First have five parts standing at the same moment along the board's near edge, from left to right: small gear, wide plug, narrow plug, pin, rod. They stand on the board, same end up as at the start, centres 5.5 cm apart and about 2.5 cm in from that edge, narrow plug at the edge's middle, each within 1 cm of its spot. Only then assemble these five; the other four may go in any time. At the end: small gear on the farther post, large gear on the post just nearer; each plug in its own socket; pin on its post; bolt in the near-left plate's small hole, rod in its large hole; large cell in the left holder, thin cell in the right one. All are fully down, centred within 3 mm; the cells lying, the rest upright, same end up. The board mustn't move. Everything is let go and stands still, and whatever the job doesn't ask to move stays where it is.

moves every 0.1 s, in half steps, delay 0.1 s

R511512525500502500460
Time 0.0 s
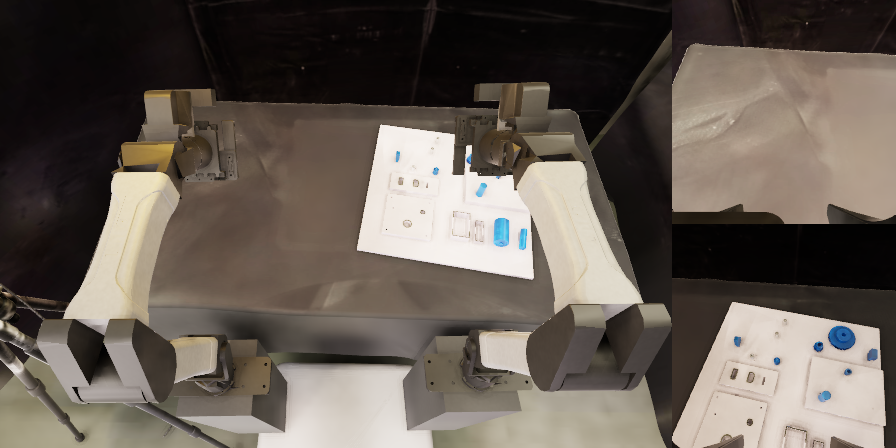C559 R565654376497571570600500505074 L439655372497568573600502502073

R521526549500506500460
R523528553500506500470
R526544564498506500492
R528548568498506500510
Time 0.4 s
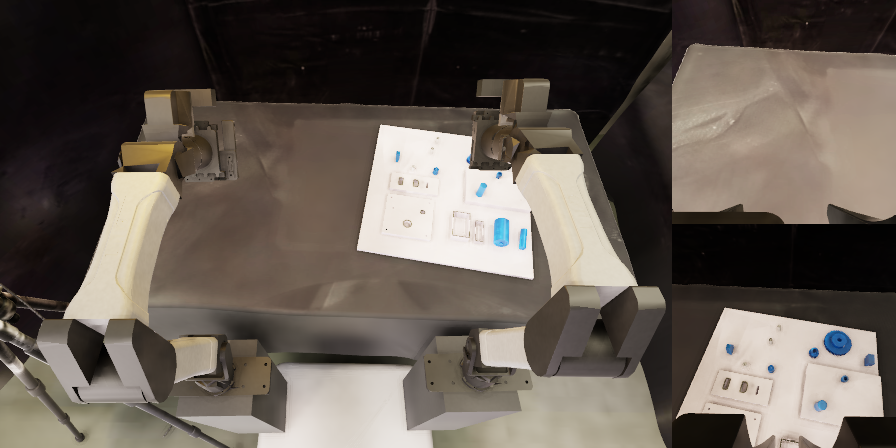C559 R567656381499571571600500502027 L439655372497568573600502502073

R532552576
R523540559
R521540559500504500500
R520542563502504500500
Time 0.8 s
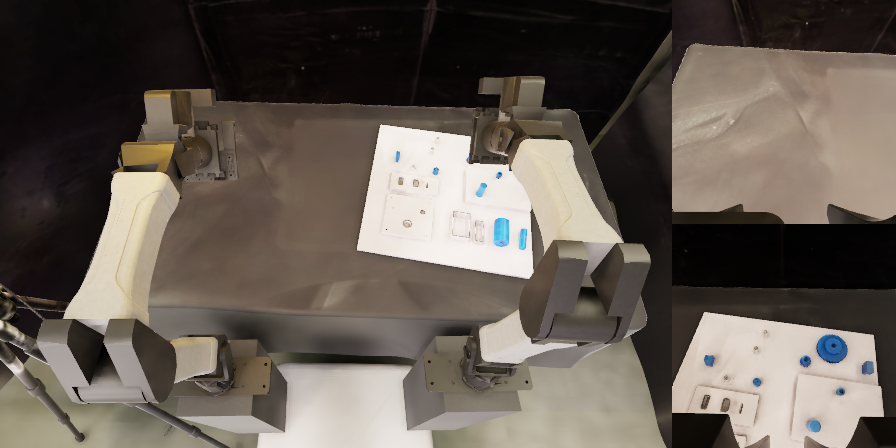C559 R572663390501572569600500498029 L439655372497568573600502502073

R528552576502506502500
R525550555
R523554551498506502500
R521554555500506502500
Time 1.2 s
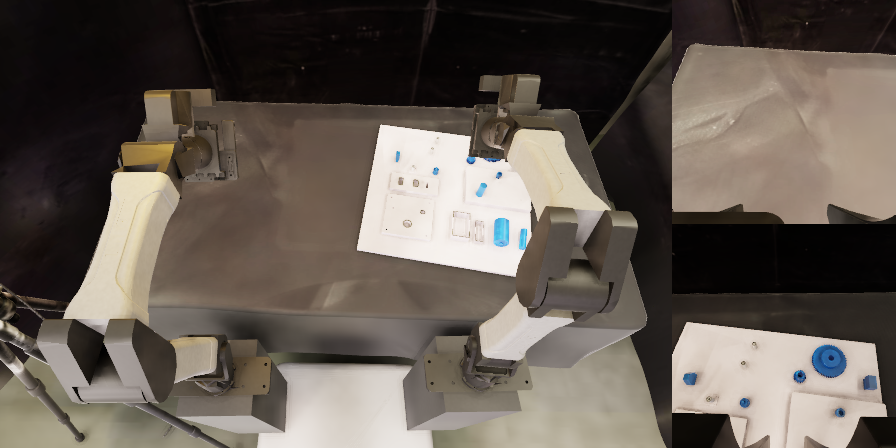C559 R575670398503572570600500496029 L439655372497568573600502502073

R524562567502506500500
R521556551500506502500
R520556543498506502500
R518546539500506502500
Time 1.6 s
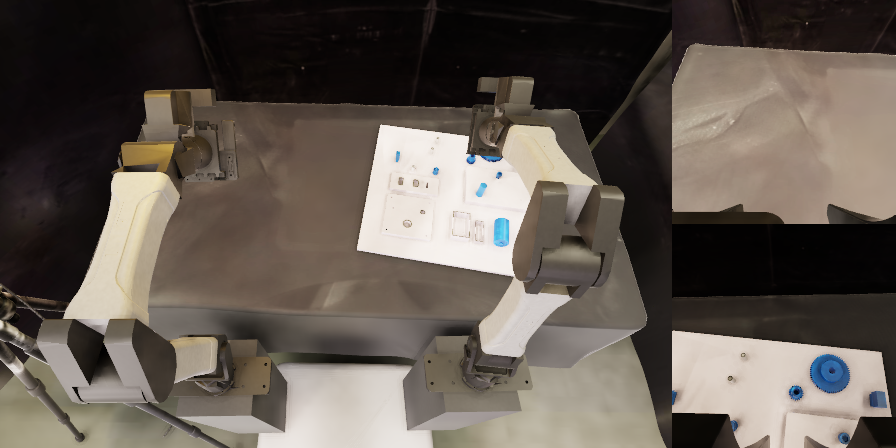C559 R577677406504572569600500494029 L439655372497568573600502502073

R516544541502506502500
R516548535500506502500
R515546527498506502500
R513540523
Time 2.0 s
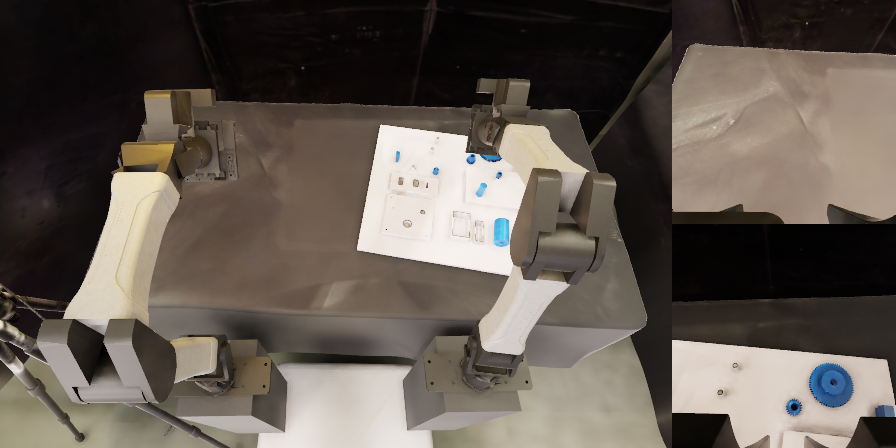C559 R579682411505571570600500493029 L439655372497568573600502502073

R511534519
R511532517
R511530513
R510534509496504502500
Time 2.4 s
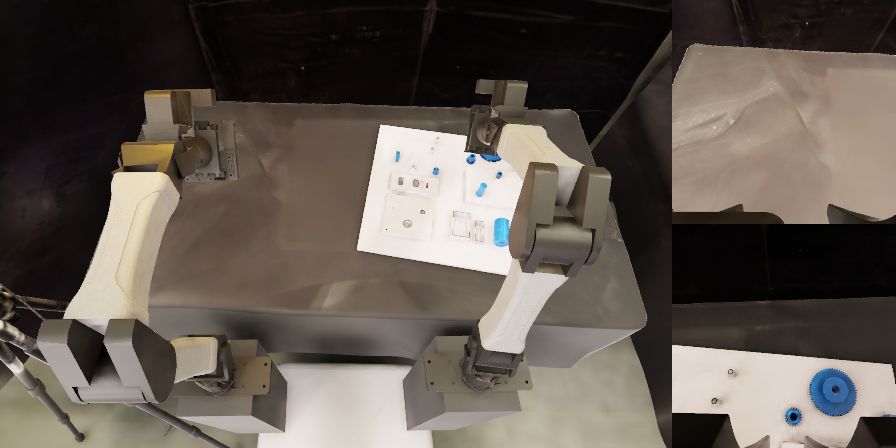C559 R579684414505570571600500492029 L439655372497568573600502502073

R508538504494504502500
R508540502494504502500
R508540500494504502500
R508536498494504502500
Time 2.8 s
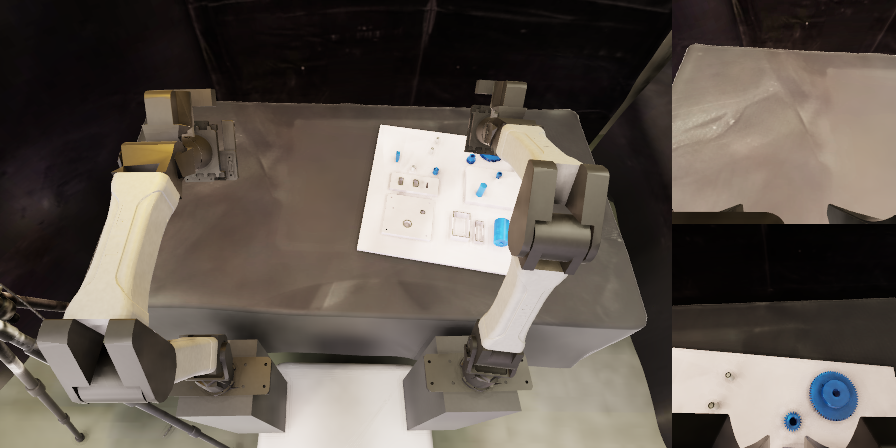C559 R580685415506570571600500492029 L439655372497568573600502502073

R506534496494504502500
R506536494492504502500
R506536492492504502500
R506536492492504502500
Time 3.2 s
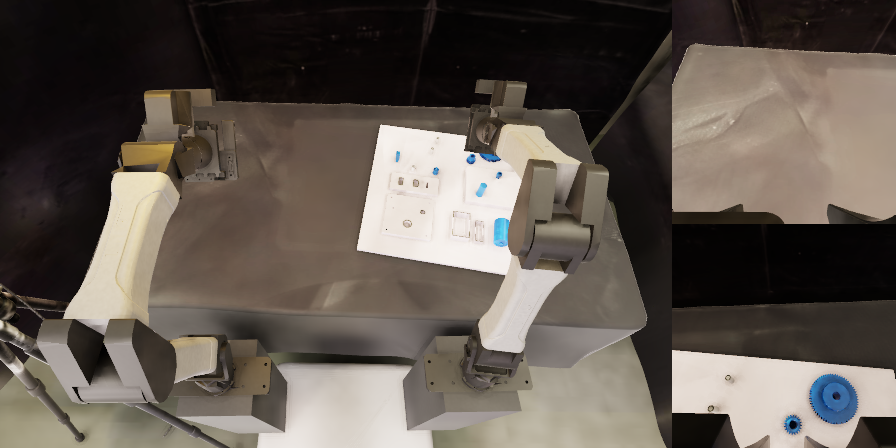C559 R580685415506569572600500492029 L439655372497568573600502502073

R506534492492504502500
R506526492494504502500
R502516492
R500508494
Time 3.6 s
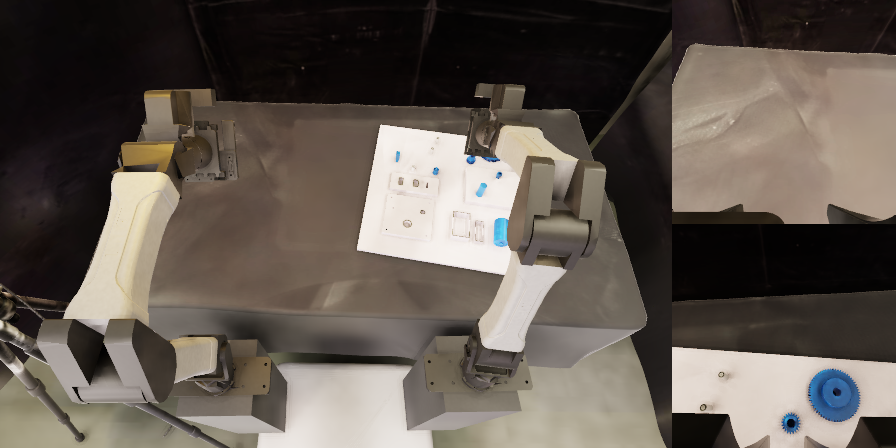C559 R581688415506571570600501491029 L439655372497568573600502502073

R500504496
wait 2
R503508514
R507514524502498500500
R508516529
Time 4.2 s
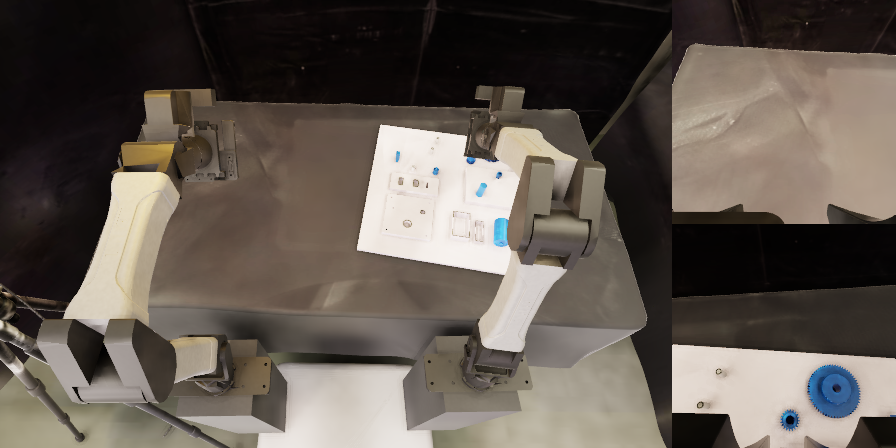C559 R581690415506572569599501490029 L439655372497568573600502502073

R508514529
R504500528506496498500
R502492530510496499500
R500492530510496499500
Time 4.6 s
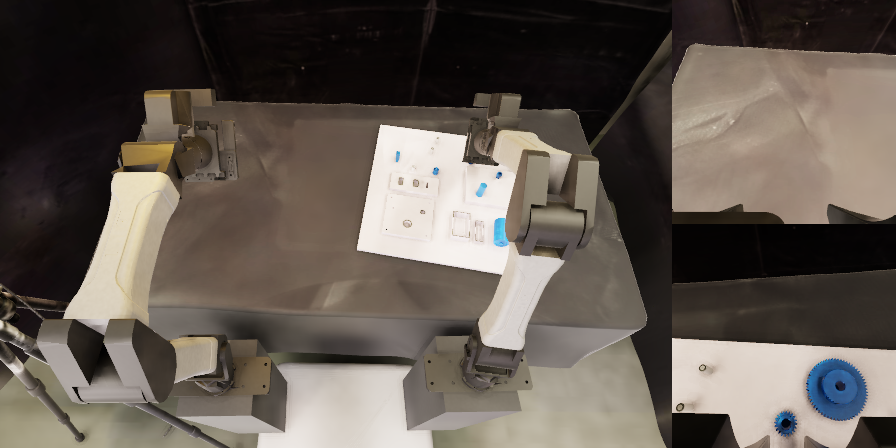C559 R582697416507574567599501489029 L439655372497568573600502502073

R500496528508496498500
R501500524506496498500
R501504520504496498500
R501498518506496498500
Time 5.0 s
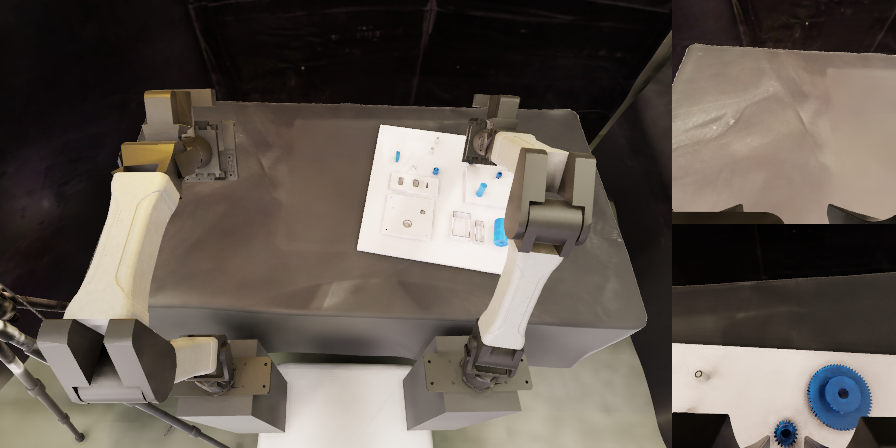C559 R582698417507573568599501489029 L439655372497568573600502502073

R499492518506496498500
R499488516506496498500
R499490512
R499492510
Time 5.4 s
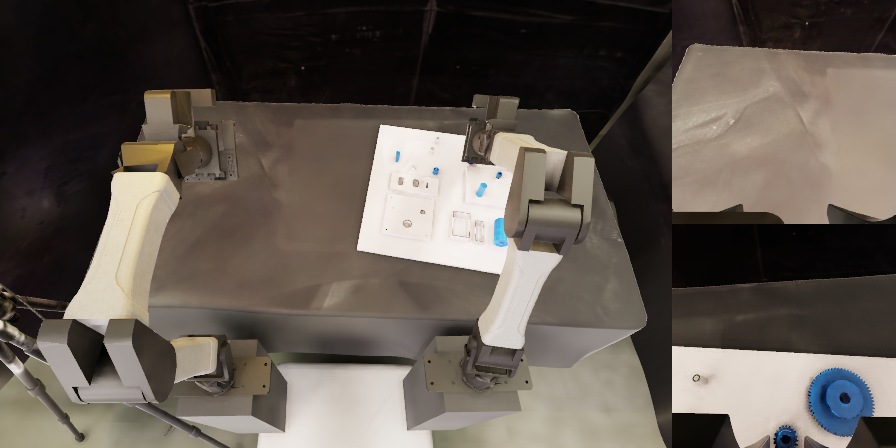C559 R582699418507572569599501489029 L439655372497568573600502502073

R499492510
R500492508
R500494508
R500494508
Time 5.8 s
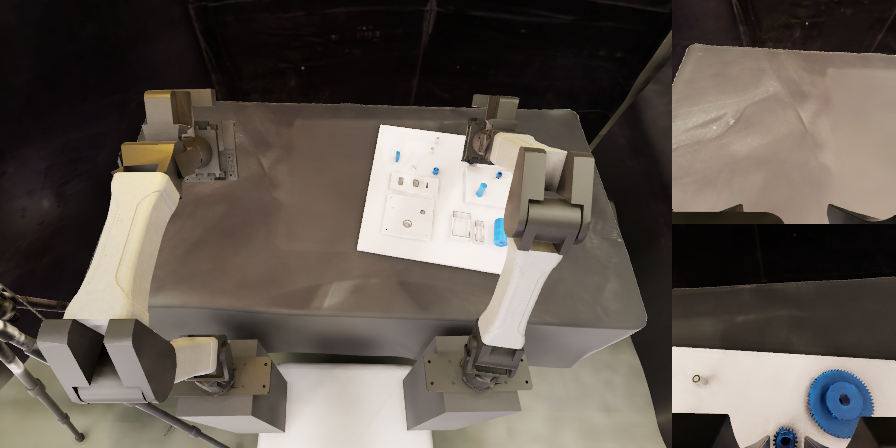C559 R582699418507572569599500490029 L439655372497568573600502502073

R500492506
R498494504
R498496502
hold
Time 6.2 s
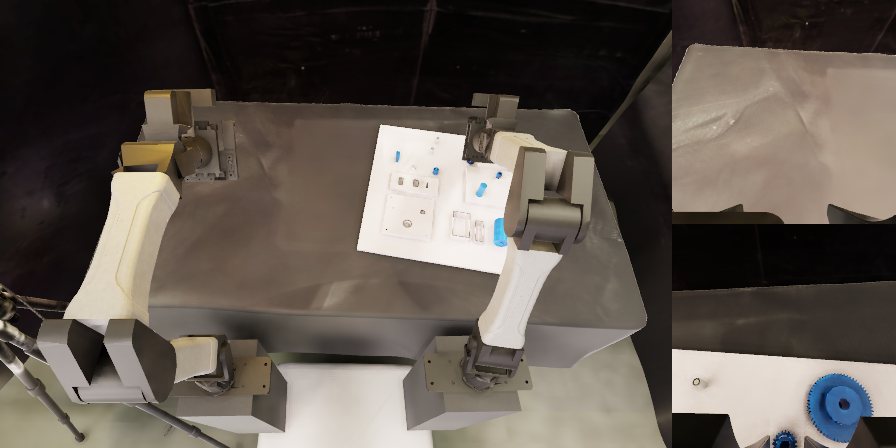C559 R582698419507571570600500490029 L439655372497568573600502502073

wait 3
R500498502500500500471
R500498502500500500471
R500498500500500500483
R500504496498500500489
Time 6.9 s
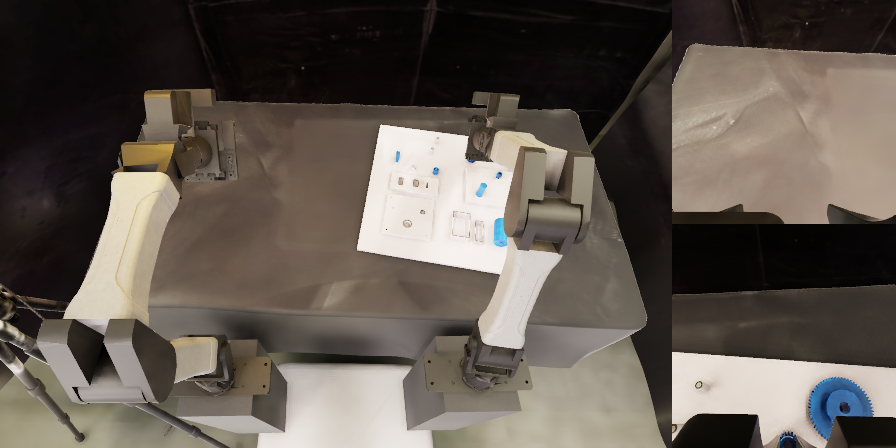C559 R582697420507571570600500491012 L439655372497568573600502502073

R500504496498500502489
R500504496498500500489
R498490496
R498474494
R498454494
R498434494
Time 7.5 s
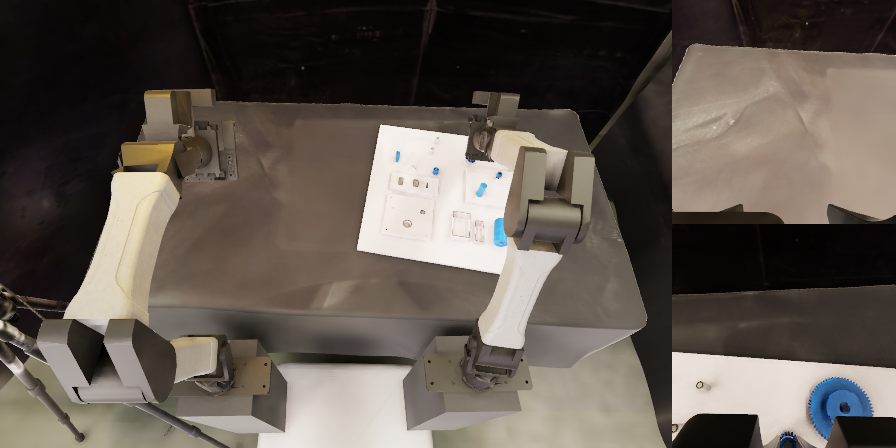C559 R582697420506571570600500491012 L439655372497568573600502502073

R481420477500498500490
R466410456500496500490
R450416435502494500490
R438432422500492500490
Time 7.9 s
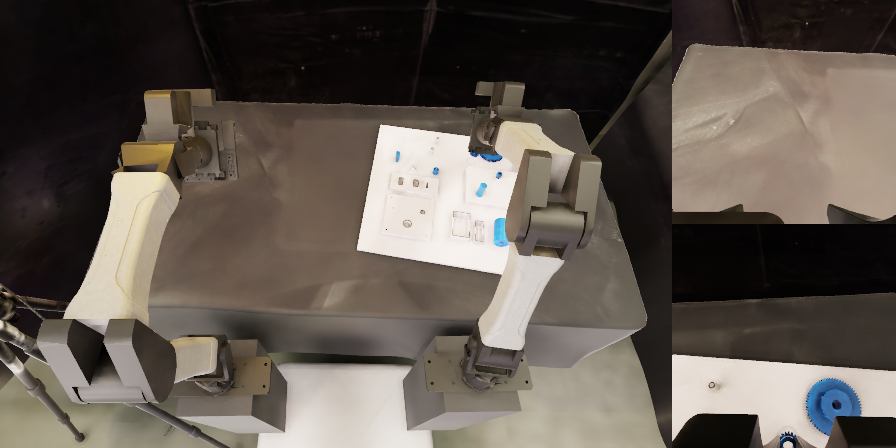C559 R581688418506571570600500491012 L439655372497568573600502502073

R431460412496492500490
R431486408492494502490
R437498408492496502490
R441496409494498500490
